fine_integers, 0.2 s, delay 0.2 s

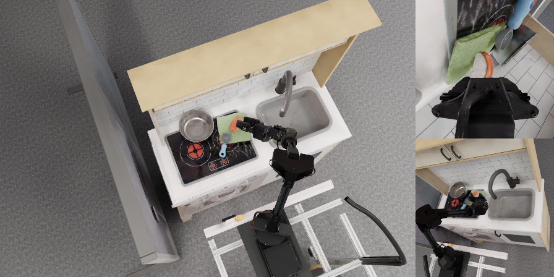R 352 -56 124, 69 63 -35, -27 67 69, 43. Camera -22 212 1341, 28 -11 -95, -35 -94 0
35231,-5632,12358,917,20690,10147,4291

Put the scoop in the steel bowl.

33140,-4769,13836,-3814,21342,8580,4230
